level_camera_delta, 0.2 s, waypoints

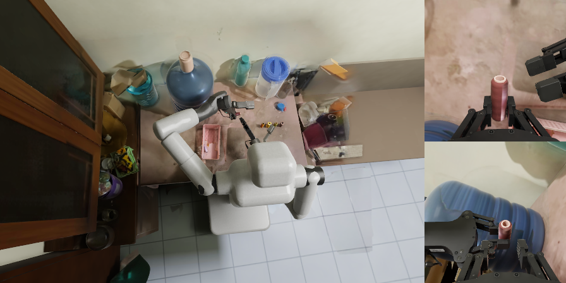R 181 1218 500, -46 0 89, 35 92 18, 35. L 139 1227 541, 33 93 17, 8 16 -98, 17. Camera 1419, 0 96 29, 100 0 0

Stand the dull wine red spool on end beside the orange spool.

R490504527499499501501 L500500500500500500487
